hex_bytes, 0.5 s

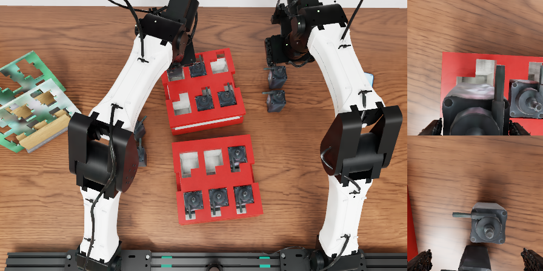R 202 763 470, -7 96 27, 99 3 14, 62. L -75 747 457, -6 92 38, 98 -2 20, 41. Camera 903, 0 95 32, 100 0 0

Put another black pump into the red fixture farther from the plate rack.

7D58018848057F481D576800800800800800800FFF
